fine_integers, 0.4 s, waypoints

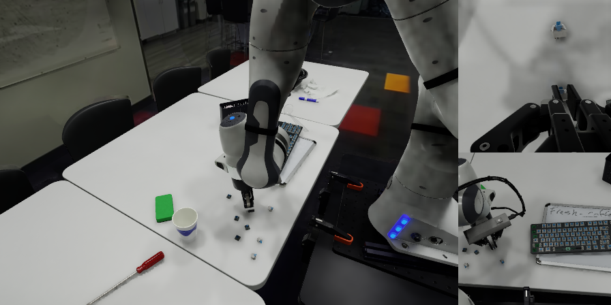R 390 42 25, -15 -9 -98, -52 85 0, 14. Camera 154 567 689, 41 -68 -60, -87 -50 -2
39022,4180,2527,8109,-28604,685,1407

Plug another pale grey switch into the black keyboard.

39675,3005,3616,10624,-26549,2582,37
